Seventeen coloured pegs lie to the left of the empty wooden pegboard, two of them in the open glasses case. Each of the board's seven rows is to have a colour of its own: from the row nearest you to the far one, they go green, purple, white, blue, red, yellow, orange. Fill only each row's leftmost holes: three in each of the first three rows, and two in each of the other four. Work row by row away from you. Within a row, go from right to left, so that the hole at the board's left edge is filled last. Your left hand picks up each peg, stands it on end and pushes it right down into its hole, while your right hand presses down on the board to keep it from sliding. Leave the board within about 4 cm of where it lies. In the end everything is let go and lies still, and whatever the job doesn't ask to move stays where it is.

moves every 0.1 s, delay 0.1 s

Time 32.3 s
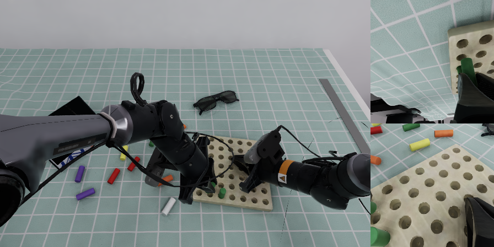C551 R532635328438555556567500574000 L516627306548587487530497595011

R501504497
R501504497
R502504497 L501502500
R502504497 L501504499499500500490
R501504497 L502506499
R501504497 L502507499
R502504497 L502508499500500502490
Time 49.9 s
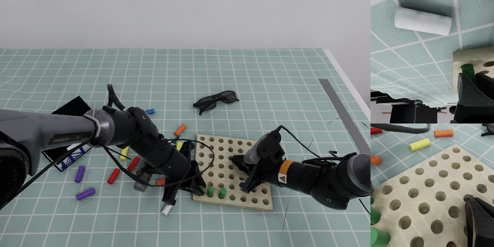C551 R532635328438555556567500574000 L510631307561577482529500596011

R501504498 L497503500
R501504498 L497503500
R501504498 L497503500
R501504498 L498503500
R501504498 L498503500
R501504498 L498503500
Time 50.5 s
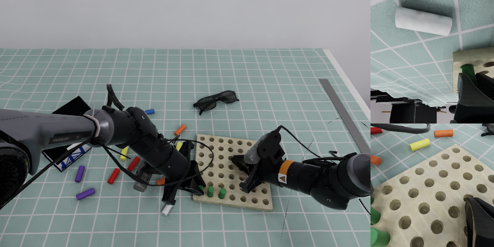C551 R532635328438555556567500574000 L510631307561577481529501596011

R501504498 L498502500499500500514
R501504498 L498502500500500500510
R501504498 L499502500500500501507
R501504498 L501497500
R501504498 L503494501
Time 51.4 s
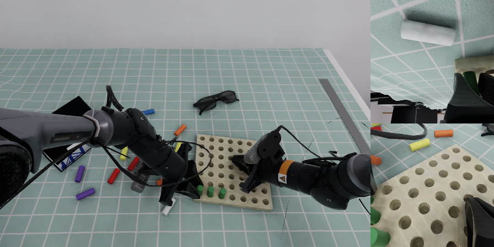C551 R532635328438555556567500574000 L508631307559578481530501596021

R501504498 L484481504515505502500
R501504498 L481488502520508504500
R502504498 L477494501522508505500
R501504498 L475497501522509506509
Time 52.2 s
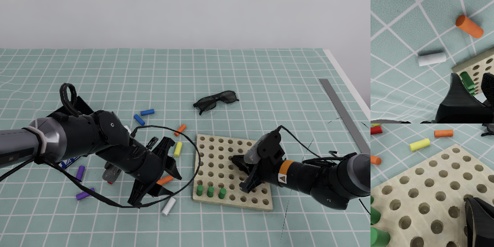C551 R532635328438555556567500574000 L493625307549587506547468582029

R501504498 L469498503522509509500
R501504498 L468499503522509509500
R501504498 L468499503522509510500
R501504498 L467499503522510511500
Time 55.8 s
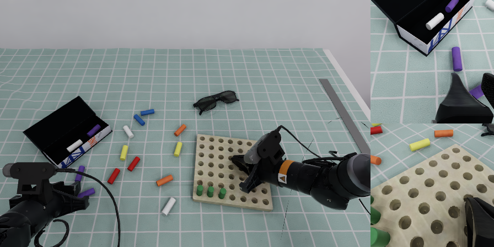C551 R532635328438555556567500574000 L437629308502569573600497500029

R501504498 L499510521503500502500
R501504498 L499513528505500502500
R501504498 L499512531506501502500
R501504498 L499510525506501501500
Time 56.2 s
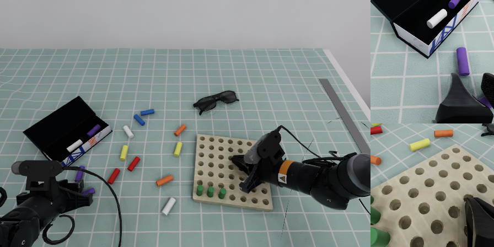C551 R532635328438555556567500574000 L436635313500568573600499500029

R502504498 L500508518505501501500
R501504498 L501503511504501500500
R501504498 L502500508
R502504498 L502498506
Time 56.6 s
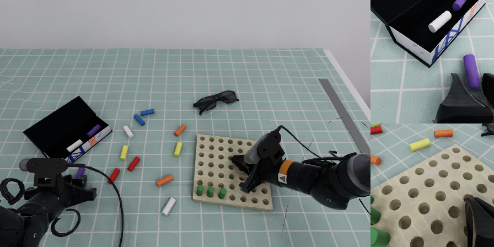C551 R532635328438555556567500574000 L436638316499566575600500501029

R501504498 L502498505
R501504498 L502498504501501500470
R501504498 L502498504501501500470
R502504498 L502498503500501500484
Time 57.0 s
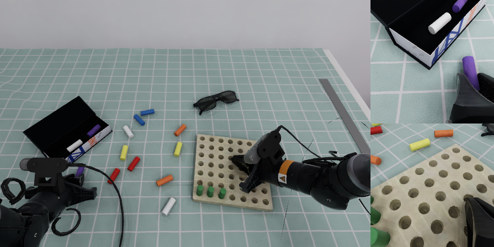C551 R532635328438555556567500574000 L436638317500565576600500501012

R501504498 L502499502500501500489
R501504498 L501500501500501500489
R502504498 L501500500500501500489
R501504498 L502492498501498497490
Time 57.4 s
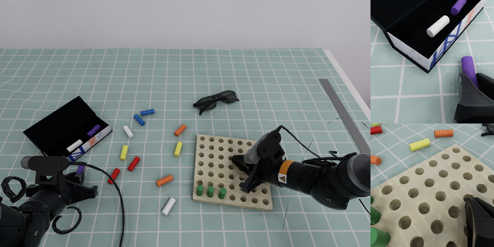C551 R532635328438555556567500574000 L436638318501565576600500499011

R501504498 L504485496502496494490
R502504498 L514482495499494487490
R501504498 L524485493496492481490
R501504498 L533489493493492478490
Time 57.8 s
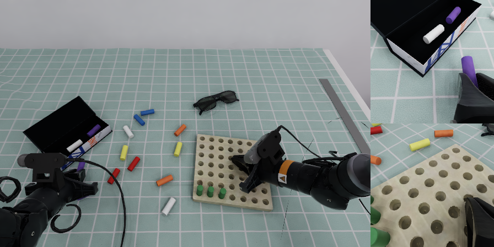C551 R532635328438555556567500574000 L440633317504565576599490502011

R501504498 L537489496492491477490
R501504498 L539489497490492477490
R501504498 L540489497489492477490
R501504498 L541490497487492478490
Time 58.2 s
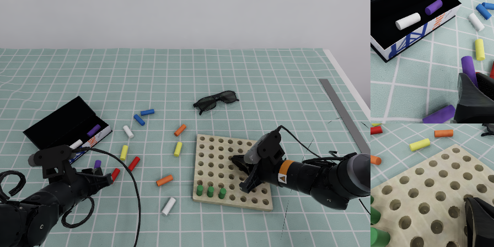C551 R532635328438555556567500574000 L452629316515569571594468512011

R501504498 L542491497487491479490
R501504498 L542491496485491480490
R501504498 L542491496484491480490
R501504498 L541491496483491481490
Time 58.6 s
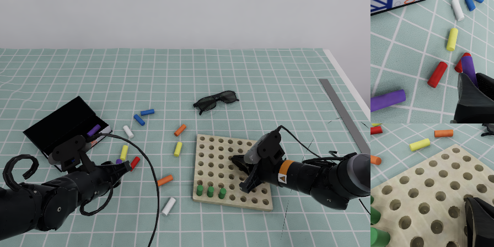C551 R532635328438555556567500574000 L466627316525575562583451526011

R501504498 L541492496483490482490
R501504498 L541494495481491484490
R501504498 L540496494480491485490
R502504498 L540497494479490487490
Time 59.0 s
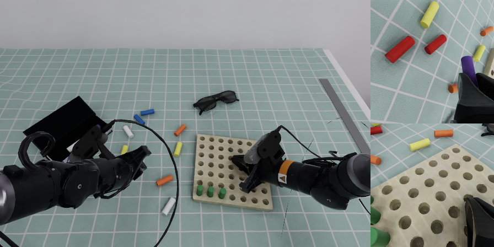C551 R532635328438555556567500574000 L479623316534579551570443543011

R501504498 L540497494478490487490
R501504498 L540498494478489488490
R502504498 L539497493478491490490
R501504498 L539497493478490490490
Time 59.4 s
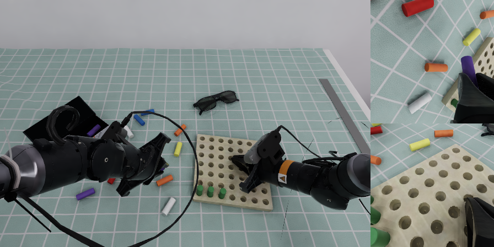C551 R532635328438555556568500574000 L491622316540584537557446562011

R501504498 L539498492477490491490
R502504498 L538498492477490492490
R501504498 L538498492476490492490
R501504498 L537498491476489493490
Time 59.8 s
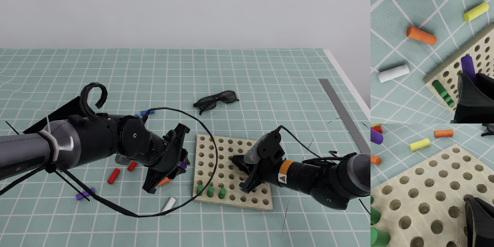C551 R532635328438555556568500574000 L503621316544587522545457578011

R502504498 L537499491475490494490
R501504498 L535500490475490495490
R501504498 L533500490475490496490
R502504498 L522500491482493497490
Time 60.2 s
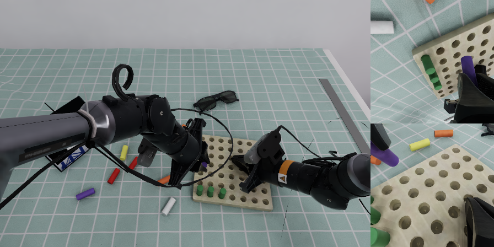C551 R532635328438555556568500574000 L514620316548588506533476591011

R501504498 L519502490482493498490
R501504498 L518504490481493499490
R502504498 L515503491484494499490
R501504498 L509501491489497499490
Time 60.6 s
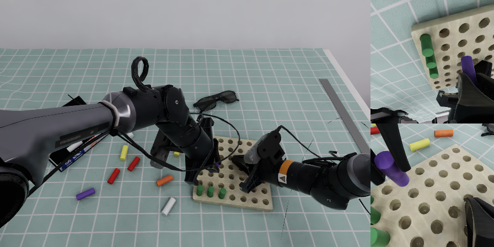C551 R532635328438555556568500574000 L519622315549587496525491596011

R501504498 L505500493494499499490
R502504498 L504500494497499499490
R501504498 L503500495
R501504498 L505504494
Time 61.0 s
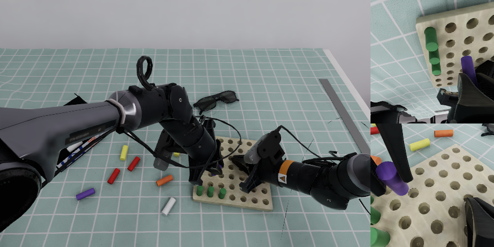C551 R532635328438555556568500574000 L520622315549587494525493597011

R502504498 L506507492
R501504498 L507510491497500499490
R501504498 L506508492
R502504498 L505508493
R501504498 L505508492
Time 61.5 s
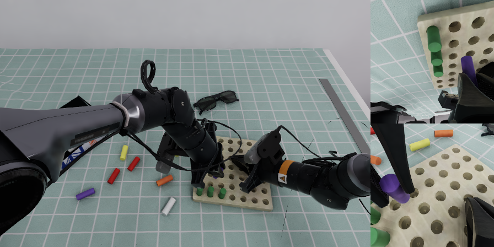C551 R532635328438555556568500574000 L521624314549587493524495597011

R501504498 L506510492
R502504498 L506510492
R501504498 L505507492
R501504498 L504504493
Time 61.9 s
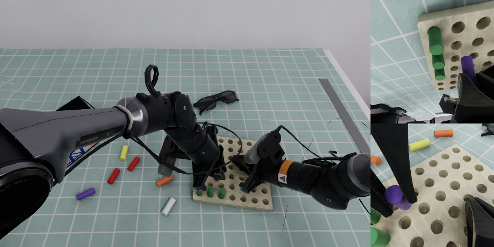C551 R532635328438555556568500574000 L522626313549587493524495597011

R502504498 L503503494
R501504498 L502502494
R501504498 L502502494
R502504498 L502502494
R501504498 L502502495
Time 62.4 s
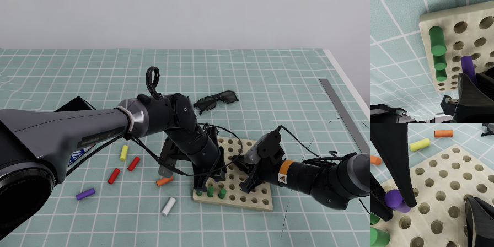C551 R532635328438555556568500574000 L522626313550586492524495597011

R501504498 L502501497
R502504498
R501504498
R501504498
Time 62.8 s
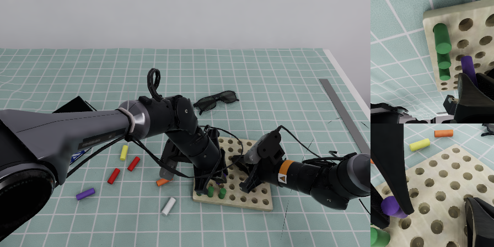C551 R532635328438555556568500574000 L523627312550586491524496597011

R501504498
R501504498 L501502499
R501504498 L502503497499501501490
R502504498 L502505497
R501504498 L501505497
R501504498 L501504499
R502504498 L501504500
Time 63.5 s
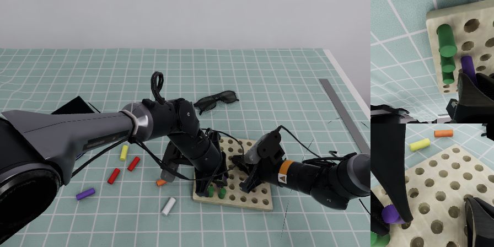C551 R532635328438555556568500574000 L523628311549587490525497597011

R501504498 L501504500
R501504498 L501504499500500501490
R501504498 L501505498
R501504498 L500505498
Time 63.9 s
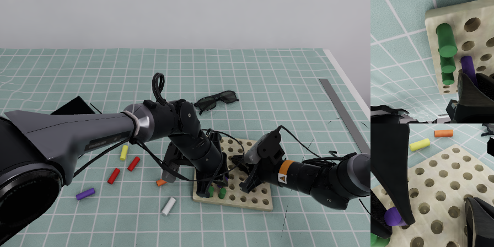C551 R532635328438555556568500574000 L524629311549586490525496597011

R501504498 L499506497499501502490
R501504498 L498508497498501502490
R501504498 L497509497497501501490
R501504498 L497508498
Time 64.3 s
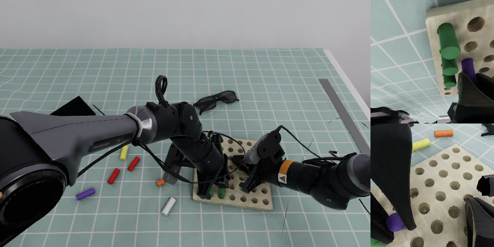C551 R532635328438555556567500574000 L524630311549587490525497597011

R502504498 L496506500497499495490
R501504498 L496505501495498490490
R501504498 L496504502493498488490
R502504498 L496503503493499489490
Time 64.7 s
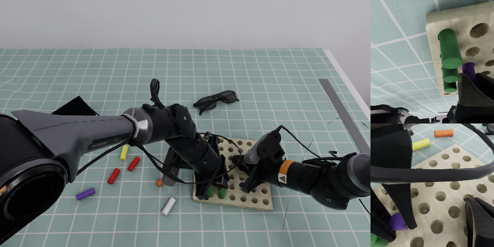C551 R532635328438555556568500574000 L524631311557582488524498597011

R501504498 L497503502495500493490
R501504498 L497503501497500497490
R502504498 L497503501
R501504498 L497503500
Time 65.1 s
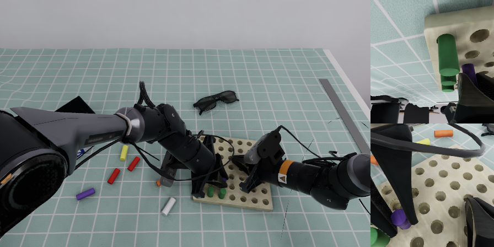C551 R532635328438555556568500574000 L524631311561578485524500597011

R501504498 L497503500
R502504498 L497503500
R501504498 L498503500
R501504498 L498503500
R502504498 L498502499499500501514
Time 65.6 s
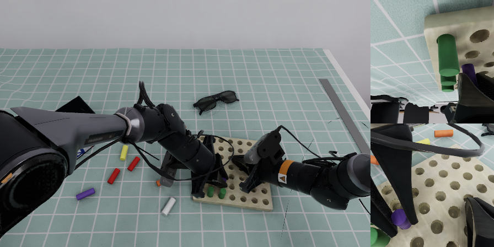C551 R532635328438555556568500574000 L524631311562577485523500597011

R501504498 L499502499499501501510
R501504498 L499502499499501501507
R502504498 L499498500
R501504498 L500494502
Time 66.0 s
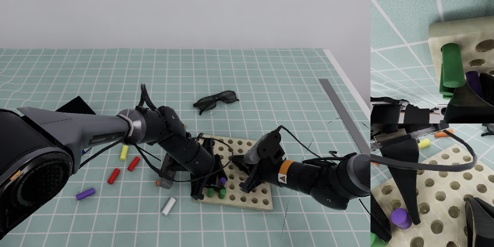C551 R532635328438555556568500574000 L523634311561578483524502597021

R501504498 L501494502
R501504498 L495485504
R501504498 L489474506
R501504498 L485475505508505498500
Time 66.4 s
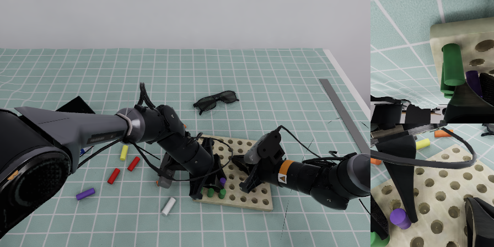C551 R532635328438555556568500574000 L521631311560578483525503597021

R501504498 L485481503513511497500
R501504498 L483489500517516497500
R501504498 L480495498519518498500
R501504498 L477496498520518499504
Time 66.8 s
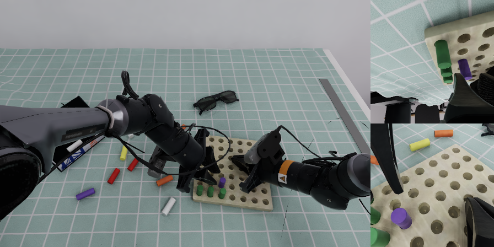C551 R532635328438555556568500574000 L516626311560579486538488592021

R501504498 L475496499520518499500
R501504498 L473497500520518499500
R501504498 L472497500521518500500
R501504498 L472498499521518500500
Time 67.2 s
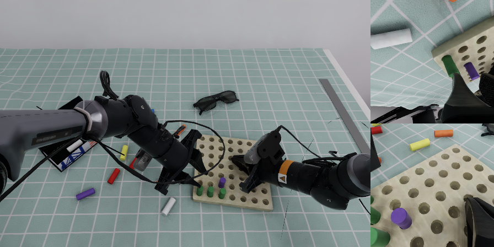C551 R532635328438555556568500574000 L507625310558580489555471578024

R501504498 L471498499521518501500
R501504498 L471499499521518501500
R501504498 L470499500521517501500
R501504498 L469499500521518502500
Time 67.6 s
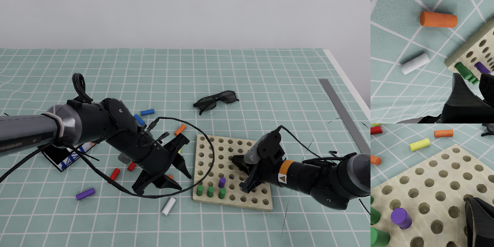C551 R532635328438555556568500574000 L498624308556582494569457558024

R501504498 L469499500521518502500
R501504498 L469500499521518503500
R501504498 L468500499520518504500
R501504498 L468500499520518504500
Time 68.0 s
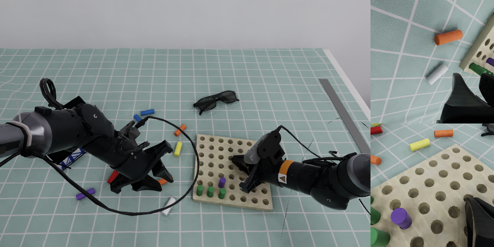C551 R532635328438555556568500574000 L488624307554584500579449534024

R501504498 L467500499521518505500
R501504498 L467501499521518505500
R501504498 L467501499521517506500
R501504498 L467501499520517507500
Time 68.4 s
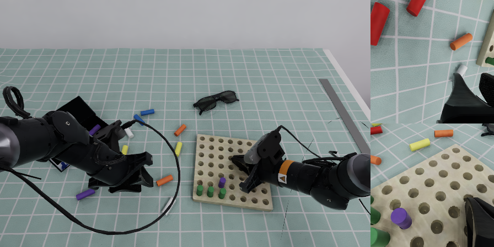C551 R532635328438555556568500574000 L477624306551586507586449507024

R501504498 L467501499520517508500
R501504498 L467501499520518509500
R502504498 L467502499519518509500
R501504498 L467502498519518510500
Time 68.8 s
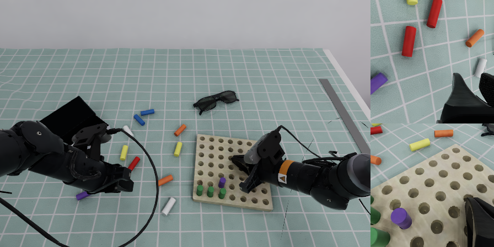C551 R532635328438555556568500574000 L467624304546587515588457481024

R501504498 L466502498519517511500
R502504498 L466503498518517512500
R501504498 L467503499517517512500
R501504498 L468503499516518513500
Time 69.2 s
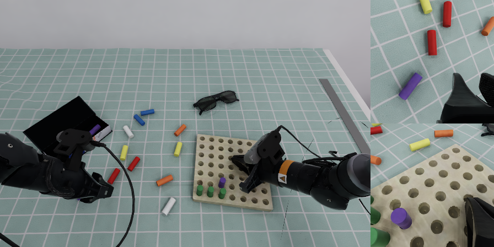C551 R532635328438555556568500574000 L456624303540589523586473458024

R502504498 L468503498516518514500
R501504498 L470503498515518514500
R501504498 L473504498513516513500
R502504498 L479503499510513511500
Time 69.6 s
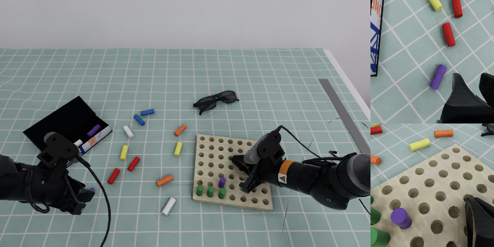C551 R532635328438555556568500574000 L447625302533590530579492439024

R501504498 L483503500508511510500
R501504498 L485503500506510509500
R502504498 L487503500506510508500
R501504498 L488503500505509507500
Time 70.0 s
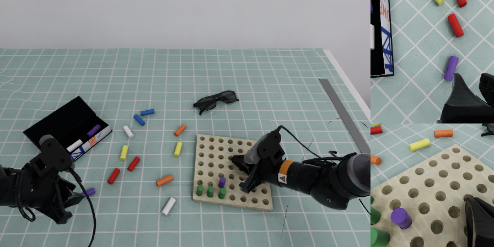C551 R532635328438555556568500574000 L442626301529590532571503429024

R501504498 L491503500504506505500
R502504498 L492503501504508506500
R501504498 L492505500504511507500
R501504498 L492506500504513508500
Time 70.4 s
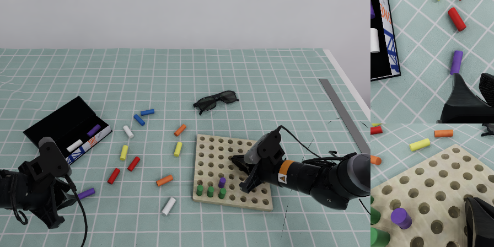C551 R532635328438555556568500574000 L440626301527591533563509423024

R502504498 L494506500503509506500
R501504498 L496505500501505504500
R501504498 L497504500
R502504498 L498504500
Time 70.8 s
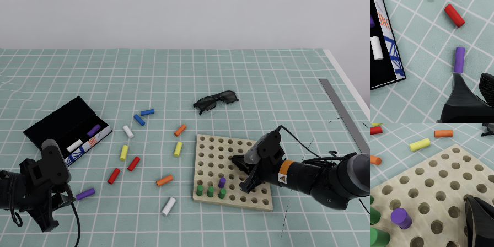C551 R532635328438555556568500574000 L439627301525591533556514418024

R501504498 L498503500
R501504498 L499503500
R502504498 L499502500
R501504498
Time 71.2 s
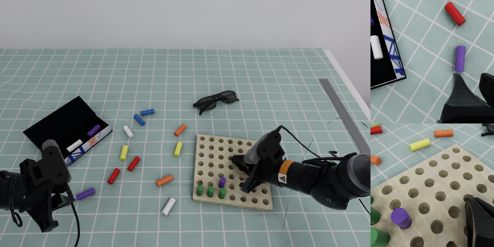C551 R532635328438555556568500574000 L438627301524591533556515418024

R501504498
R502504498
R501504498
R501504498
R502504498 L506508506496503499500
R502504498 L511516511493506498500
R501504498 L510513512494506498500
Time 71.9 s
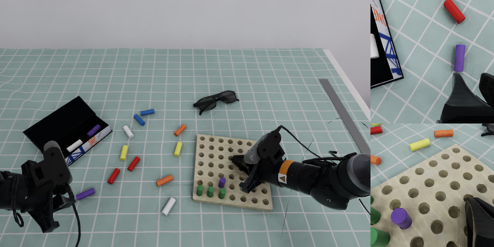C551 R532635328438555556568500574000 L440631301526593527554509417024

R502504498 L508511513495505499500
R502504498 L508511512495504499500
R501504498 L508511511496504499500
R501504498 L506509509496503499500
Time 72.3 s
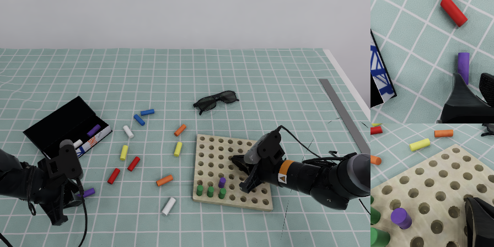C551 R532635328438555556568500574000 L442636304529594519550503413024

R502504498 L505508508496503499500
R501504498 L503504507
R501504498 L503502504499501499490
R501504498 L503500502500501499490
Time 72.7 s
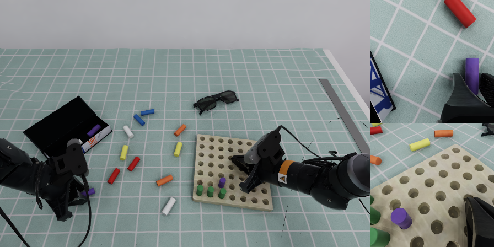C551 R532635328438555556568500574000 L442638306529594516549500413020

R501504498 L503499502501493499494
R501504498 L502499502501485499500
R501504498 L502499502500478498500
R501504498 L502499501500475498500
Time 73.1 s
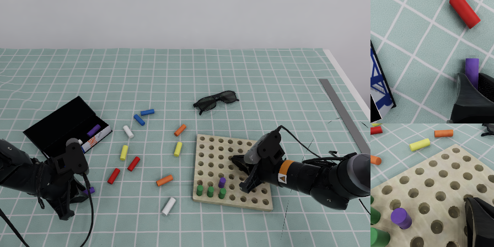C551 R532635328438555556568500574000 L442638306527594519558500418015

R501504498 L502499501501474498500
R501504498 L501499501501473499500
R501504498 L500499501501473499500
R501504498 L500499501501473498500
